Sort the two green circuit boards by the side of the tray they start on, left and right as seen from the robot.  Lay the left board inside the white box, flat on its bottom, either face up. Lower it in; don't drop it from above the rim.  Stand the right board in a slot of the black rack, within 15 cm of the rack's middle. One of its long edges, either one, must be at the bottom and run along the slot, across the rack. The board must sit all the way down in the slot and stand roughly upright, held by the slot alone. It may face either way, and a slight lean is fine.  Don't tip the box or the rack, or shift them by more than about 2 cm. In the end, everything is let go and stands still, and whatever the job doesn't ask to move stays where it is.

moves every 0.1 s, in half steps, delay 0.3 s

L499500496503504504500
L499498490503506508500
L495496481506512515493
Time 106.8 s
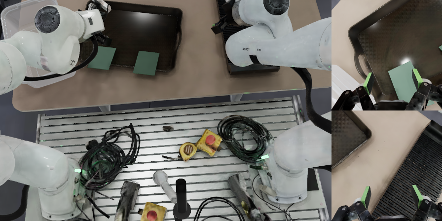C571 R547734417479585548575483564084e601624297 L435741406514589544587510452083e397625286

L492492475509518521493
L491494469512520525489
L489494469514520526495
L491494469514520526491
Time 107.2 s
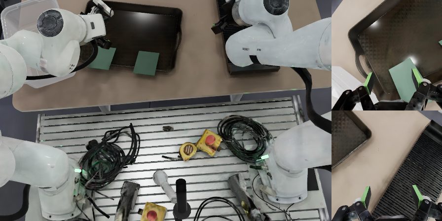C571 R547734417479585548575483564084e601624297 L435741404511588546582518446079e398625283

L491492469512520527495
L491492469512522527490
L489494469512522527494
L489494469514522524490
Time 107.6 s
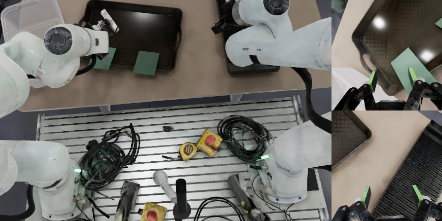C571 R547734417479585548575483564084e601624297 L433740397502585552567537436068e402626273

L492494471514522524495
L492494471512522527490
L492494471512520527495
L494492471514520526490
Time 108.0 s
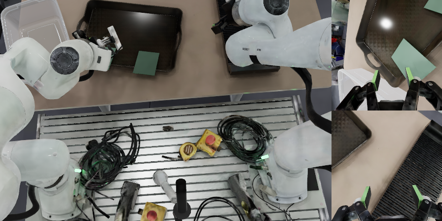C571 R547734417479585548575483564084e601624297 L432739392497581558550552431059e407629263

L491492469514522526495
L491500467512522525489
L491506469512522525494
L494512473511518521490
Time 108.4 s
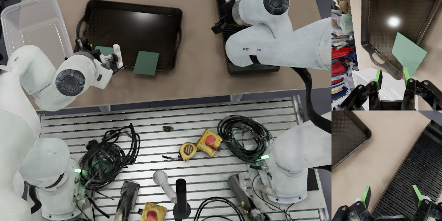C571 R547734417479585548575483564084e601624297 L431738385491574567524567430047e410634251

L495514482510514515495e449492510
L497508492505506505495e473494510
L498504500
L501496504
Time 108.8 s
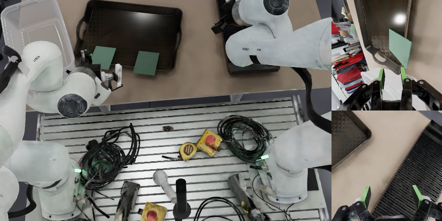C571 R547734417479585548575483564084e601624297 L429740379490567574502574433036e401634248

L502498502
hold
hold
hold
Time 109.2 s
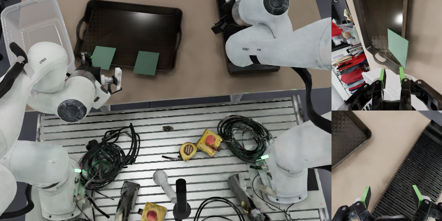C571 R547734417479585548575483564084e601624297 L429740378490566575501575434033e398634249

L500506500500502502500
L500514498501502504500
L500530498503506506500
L500538502505508509500
L501542510505506507500
L504538516503504506500
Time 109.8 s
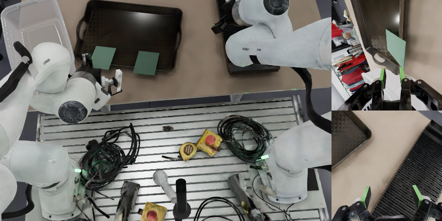C571 R547734417479585548575483564084e601624297 L429742378490566575498575434033e399633252

L505530521
L504524528
L506514523
L505510518
